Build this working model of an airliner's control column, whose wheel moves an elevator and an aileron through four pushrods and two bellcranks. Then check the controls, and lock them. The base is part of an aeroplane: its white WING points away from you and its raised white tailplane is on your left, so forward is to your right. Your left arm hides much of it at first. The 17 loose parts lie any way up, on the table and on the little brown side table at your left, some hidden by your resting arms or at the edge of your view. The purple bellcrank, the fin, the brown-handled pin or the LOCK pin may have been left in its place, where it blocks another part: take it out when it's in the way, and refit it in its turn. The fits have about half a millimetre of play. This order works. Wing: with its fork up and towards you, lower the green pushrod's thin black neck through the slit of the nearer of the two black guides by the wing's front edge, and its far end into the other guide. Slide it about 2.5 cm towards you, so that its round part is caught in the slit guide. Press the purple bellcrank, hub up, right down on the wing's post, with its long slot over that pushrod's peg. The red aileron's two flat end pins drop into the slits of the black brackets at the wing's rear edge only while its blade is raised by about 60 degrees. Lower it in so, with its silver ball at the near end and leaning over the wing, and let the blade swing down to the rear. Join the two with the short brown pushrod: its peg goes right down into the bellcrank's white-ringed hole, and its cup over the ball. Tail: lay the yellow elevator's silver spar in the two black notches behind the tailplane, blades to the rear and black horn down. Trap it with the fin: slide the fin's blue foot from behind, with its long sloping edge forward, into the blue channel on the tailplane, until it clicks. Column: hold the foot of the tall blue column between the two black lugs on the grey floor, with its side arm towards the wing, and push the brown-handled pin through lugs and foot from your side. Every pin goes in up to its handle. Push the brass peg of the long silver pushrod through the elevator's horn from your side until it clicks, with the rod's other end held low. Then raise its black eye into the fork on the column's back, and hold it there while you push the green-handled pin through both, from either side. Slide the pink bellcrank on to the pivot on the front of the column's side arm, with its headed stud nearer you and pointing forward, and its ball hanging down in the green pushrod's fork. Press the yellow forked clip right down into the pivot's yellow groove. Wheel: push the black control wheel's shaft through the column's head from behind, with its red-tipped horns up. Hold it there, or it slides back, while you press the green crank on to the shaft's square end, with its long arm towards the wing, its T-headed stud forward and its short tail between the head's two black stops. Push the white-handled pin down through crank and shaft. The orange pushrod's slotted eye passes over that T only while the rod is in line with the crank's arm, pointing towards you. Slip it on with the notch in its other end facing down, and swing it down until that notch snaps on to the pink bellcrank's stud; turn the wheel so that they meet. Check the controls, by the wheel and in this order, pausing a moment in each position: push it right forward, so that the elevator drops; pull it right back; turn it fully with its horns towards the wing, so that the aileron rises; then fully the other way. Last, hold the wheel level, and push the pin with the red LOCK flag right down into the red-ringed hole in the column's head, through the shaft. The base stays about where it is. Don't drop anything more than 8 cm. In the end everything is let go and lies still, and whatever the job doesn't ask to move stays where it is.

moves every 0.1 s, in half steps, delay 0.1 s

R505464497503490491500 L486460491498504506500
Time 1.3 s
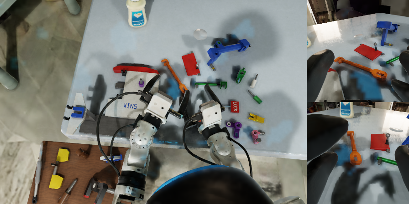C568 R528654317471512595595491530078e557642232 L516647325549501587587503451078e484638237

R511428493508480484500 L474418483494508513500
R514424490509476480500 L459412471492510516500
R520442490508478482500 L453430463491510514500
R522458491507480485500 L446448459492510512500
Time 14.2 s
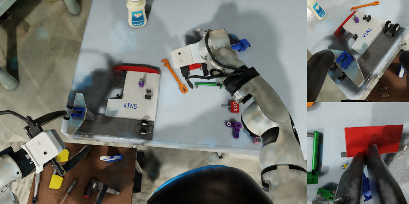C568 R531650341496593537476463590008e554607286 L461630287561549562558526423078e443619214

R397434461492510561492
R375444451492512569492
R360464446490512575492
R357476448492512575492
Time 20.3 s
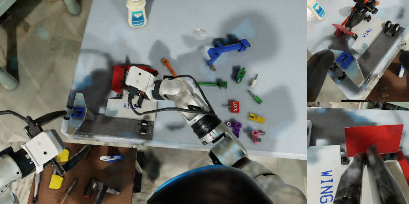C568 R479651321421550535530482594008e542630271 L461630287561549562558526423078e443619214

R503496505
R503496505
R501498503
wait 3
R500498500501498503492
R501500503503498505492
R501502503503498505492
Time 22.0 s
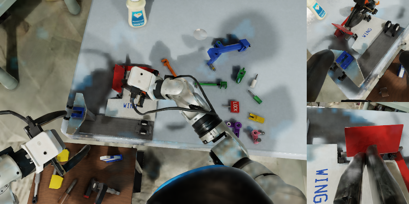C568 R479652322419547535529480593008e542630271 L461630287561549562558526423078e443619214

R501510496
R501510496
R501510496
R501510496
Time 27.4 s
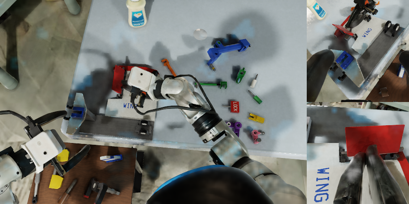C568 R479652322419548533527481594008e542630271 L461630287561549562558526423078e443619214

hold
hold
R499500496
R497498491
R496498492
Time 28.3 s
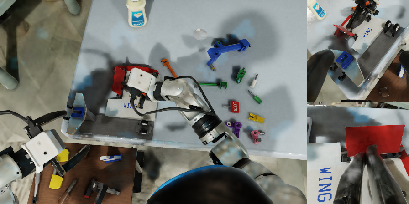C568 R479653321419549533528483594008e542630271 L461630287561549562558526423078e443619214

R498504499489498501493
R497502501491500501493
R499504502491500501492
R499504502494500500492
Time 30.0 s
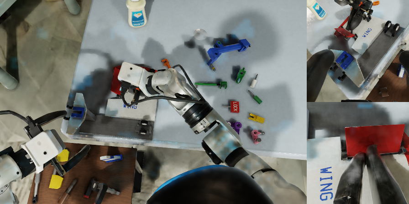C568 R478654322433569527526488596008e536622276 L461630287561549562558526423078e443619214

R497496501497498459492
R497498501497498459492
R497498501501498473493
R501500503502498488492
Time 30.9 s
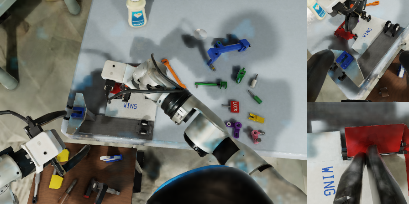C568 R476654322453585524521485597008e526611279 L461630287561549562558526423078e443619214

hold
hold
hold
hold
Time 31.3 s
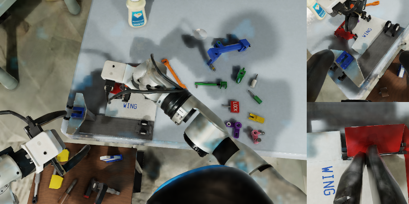C568 R476654322453585524521484597008e526610279 L461630287561549562558526423078e443619214

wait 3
R499498502500502500514
R499498502500500500512
R500500500500500500509
hold
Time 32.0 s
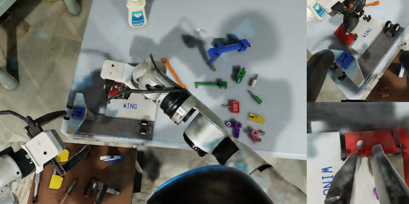C568 R476654322453585524520484597019e526610279 L461630287561549562558526423078e443619214

hold
hold
R505494497
R509486497
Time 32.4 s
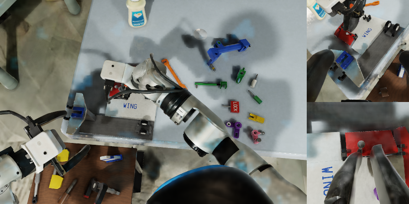C568 R476654322453585524521484596019e526611279 L461630287561549562558526423078e443619214

R515472494
R520464492
R522460491
R523458489
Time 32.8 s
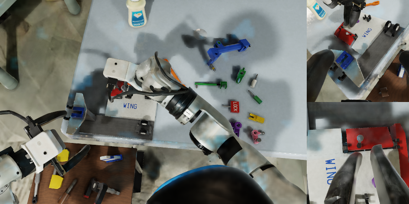C568 R479648321453585524521484597019e530612280 L461630287561549562558526423078e443619214

R513472492
R506488496
hold
hold
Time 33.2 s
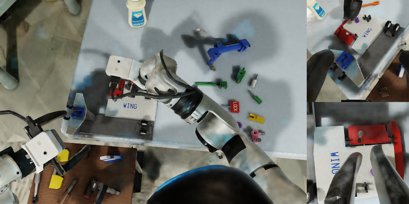C568 R481645320453585524520484597019e532612281 L461630287561549562558526423078e443619214

hold
R515498511501496496500e510494508
R550496534506488487500e537478521
R583496549508480482500e559462531
R578498539503480484500e555466525
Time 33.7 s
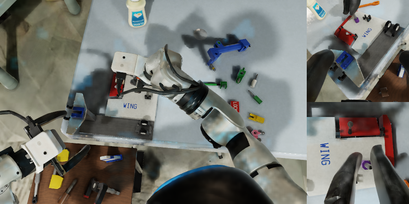C568 R487644325457586527517479596019e535611283 L461630287561549562558526423078e443619214

R536502512498486493500e528482511
R503502497496492499500
hold
hold
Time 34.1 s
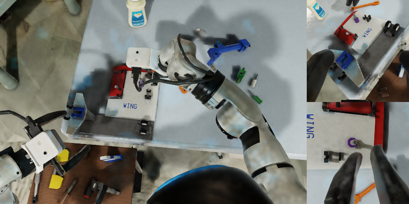C568 R494645328461589524507477597019e541607286 L461630287561549562558526423078e443619214

hold
hold
R506500502e506498502
R523506506499498496500e516494503
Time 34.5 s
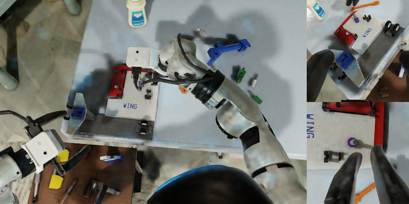C568 R495645328460589523508478597019e542607286 L461630287561549562558526423078e443619214

R550516508498492489500e528490505
R575526508493488483500e540484507
R601532507487488481500e551478507
R621534503484492480500e556476502
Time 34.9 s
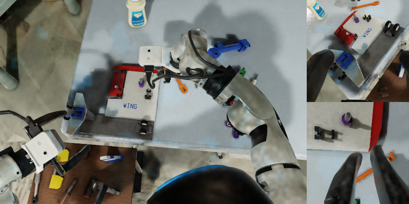C568 R505647330466592520503479598019e547605286 L461630287561549562558526423078e443619214

R632530496481496481500e559474499
R636524491480500485500e559474495
R633518486480504489500e556476489
R620512483483508494500e551480488
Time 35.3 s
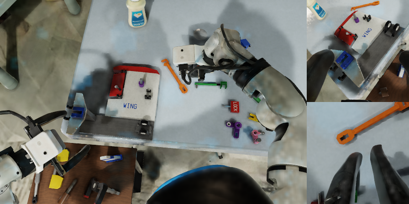C568 R529651330477597511499489599019e558600286 L461630287561549562558526423078e443619214

R594506483486508497500e540484488
R561502489492506499500e524490491
R530502493e512496496
R513502498
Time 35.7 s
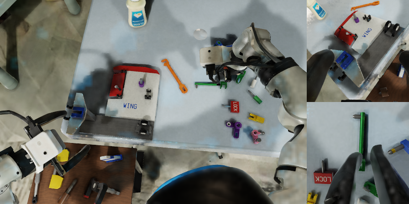C568 R544652328479598504502496600019e564597285 L461630287561549562558526423078e443619214

R506502500
R504502501
R504502501
R504502501
R504502501
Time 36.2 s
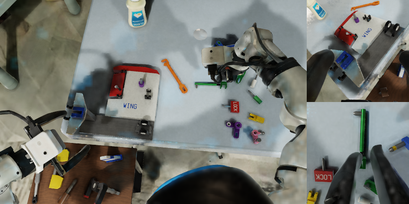C568 R545652328479598504503496600019e565597284 L461630287561549562558526423078e443619214

hold
hold
hold
hold
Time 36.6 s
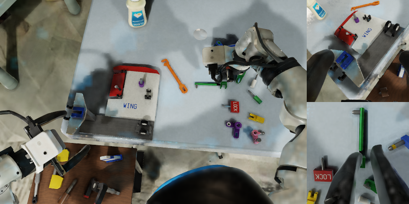C568 R545652328479598505504496600019e565597285 L461630287561549562558526423078e443619214

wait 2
R498506499500500500505
R496512499500500500505
R496514499
R497512501
R495514503
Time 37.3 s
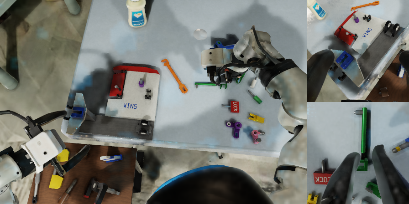C568 R545654327480598504504497600024e564598285 L461630287561549562558526423078e443619214

R495514503
R495514503
R497512503
R495512503
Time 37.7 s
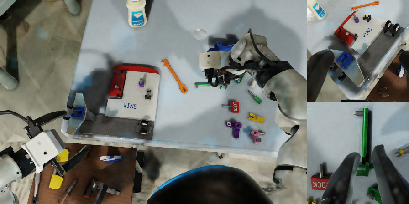C568 R544657327480598503503497600024e563599285 L461630287561549562558526423078e443619214

R497512503
R497514503
R497514503
R497514503
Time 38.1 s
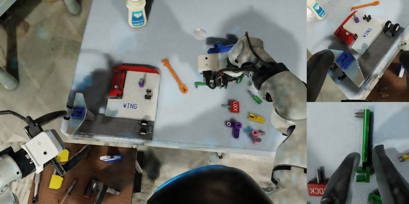C568 R543660327480598503503497600024e562601285 L461630287561549562558526423078e443619214

R497514503
R497510503
R499508504
R499504502
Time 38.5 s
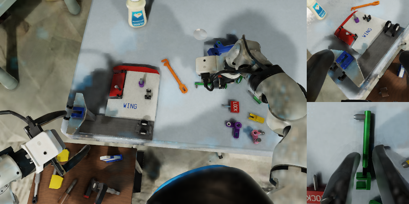C568 R543662327479598504503497600024e561603285 L461630287561549562558526423078e443619214

hold
hold
hold
hold
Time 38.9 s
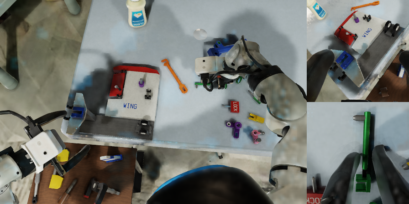C568 R542663327479598504503497600024e561603285 L461630287561549562558526423078e443619214

hold
R502498501500502500476
R501498503499502502476
R502500501499500502489
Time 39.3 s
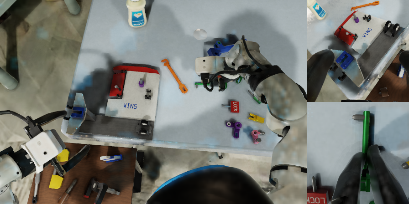C568 R543663327479598504504497600008e561603285 L461630287561549562558526423078e443619214

R501500503500500500495
R498500499500498500495
R500500500500500500495
R498488499
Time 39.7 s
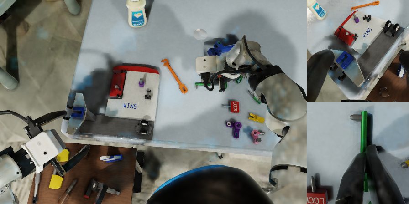C568 R543663328479598504504496600006e561603285 L461630287561549562558526423078e443619214

R498476499
R496468499
R499466497500498500495
R499480497
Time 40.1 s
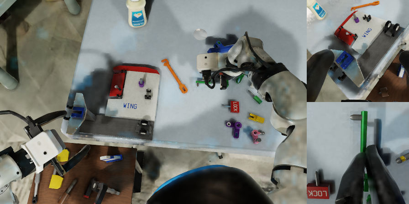C568 R543659328479598505504496600006e562601285 L461630287561549562558526423078e443619214

R499492497
hold
hold
hold
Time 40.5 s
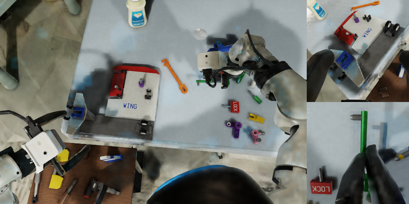C568 R543657327479598504504496600006e563599285 L461630287561549562558526423078e443619214

R488484504499506508494e500496500
R465456511500516525494e502490501
R455444514500518532494e502486501
R469460511499512523495e502490501
R484482503499504510495
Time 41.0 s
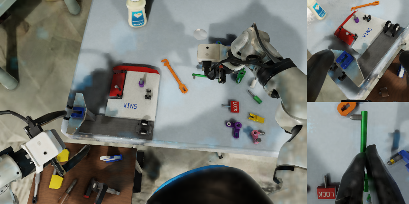C568 R538651329468595506511498599006e564598285 L461630287561549562558526423078e443619214

R495494503
R493496502
R495496503
R496496501
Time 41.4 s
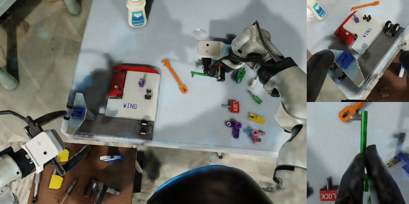C568 R538650329466594506513498599006e564598285 L461630287561549562558526423078e443619214

R496498501
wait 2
R494500500501500503494e500502500
R481502500501504511494e500506500
R462504500498510518494e496512501
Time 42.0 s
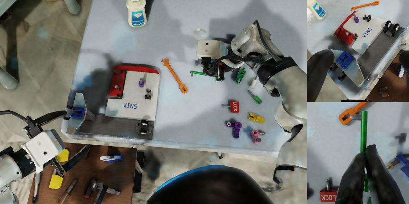C568 R536649329464593507513498599006e563598285 L461630287561549562558526423078e443619214

R443506500495518528494e491520501
R426504500492522537494e489526501
R418502500489530545495e490530499
R412496498483536551495e491534497
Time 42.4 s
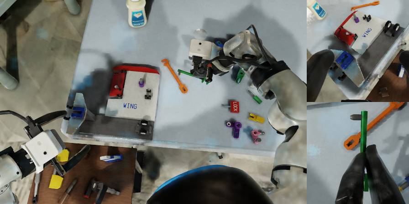C568 R526650329449586508523505597006e562602285 L461630287561549562558526423078e443619214

R413494494475540555495e491538495
R412488491470542557495e490542492
R421486490464546557495e491544489
R430482489456546555495e494544487
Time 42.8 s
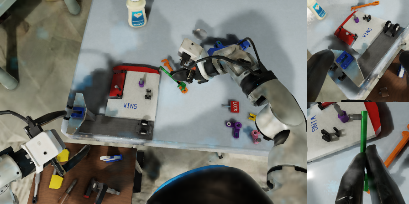C568 R512651329427568512541529586006e560609284 L461630287561549562558526423078e443619214

R437478487452542555495e492544485
R450478485448540554495e493542483
R465480486447538552494e497542478
R473478487448534548494e499540477
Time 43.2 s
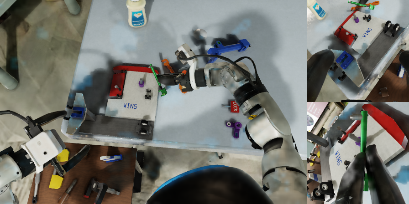C568 R503650326413546516546566559006e559617281 L461630287561549562558526423078e443619214

R479476487451528545494e497538478
R487474487457522540494e499532478
R493476489463518536494e499528478
R499478491471514530494e500524481
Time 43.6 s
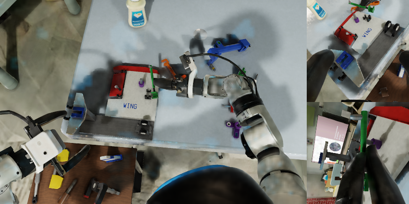C568 R501649324407529522535590527006e558623277 L461630287561549562558526423078e443619214

R499482491479510525494e501518485
R500486494489504515494e501510490
R497490495496500507494e499504496
R497496495
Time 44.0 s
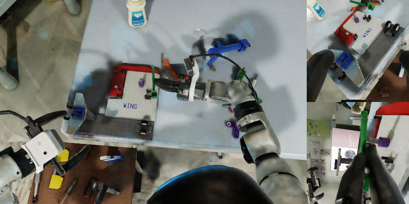C568 R502647324405520525524596514006e558626274 L461630287561549562558526423078e443619214

R497500495
R497502495
R497502495
R497502495
R497502495
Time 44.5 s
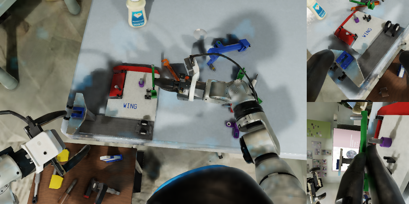C568 R501647324405520525524596513006e558626274 L461630287561549562558526423078e443619214

R499502497
hold
hold
hold
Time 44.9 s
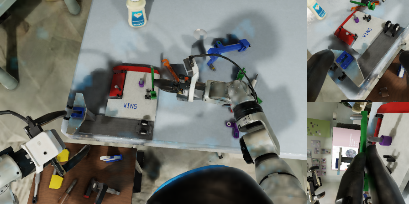C568 R501647323405520524524596514006e558626274 L461630287561549562558526423078e443620214

hold
L500500500e500500500
L503498505501498496500e500500500
L504494512504494493500e501504503
L509492518506492487500e503506505
L513488525510490484500e506510508
L515484530511488480500e505510510
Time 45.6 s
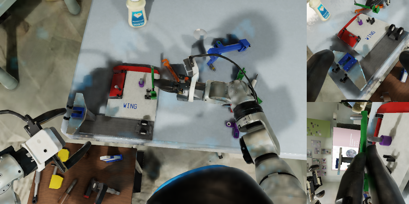C568 R501647323405520524524596514006e558626274 L461629289561544566562526426078e444620214

L516482535511486479500e506512513
L516482539511484474500e508514515
L518480542511482472500e509516516
L517482544510480470500e511516516
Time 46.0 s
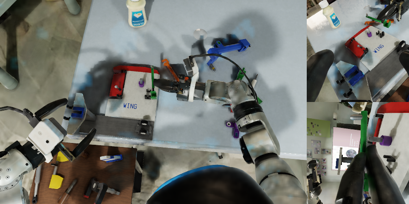C568 R501647323405520524524596514006e558626274 L463626296558532575572522434078e445622216

L517484544508478469500e513516517
L516486546507476467500e514518520
L516488546505474466500e514518520
L519492544501474465500e516518522
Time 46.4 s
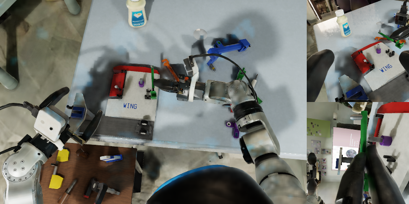C568 R501647323405520524524596514006e558626274 L465623304551517585585510447078e447625219

L520498541497476465500e518516523
L523504539494476466500e519516525
L526510536490476467500e521516526
L531516534487478468500e521516526
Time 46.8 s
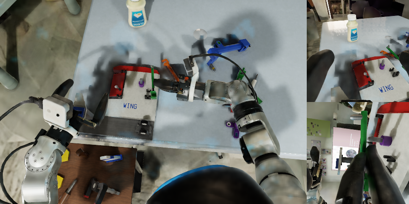C568 R501647323405520524524596514006e558626274 L466623312538509592593490463078e450628223

L537520529484480471500e523514527
L542526525481482475500e522514529
L548528520478484478500e524512529
L552532513475486481500e525510527
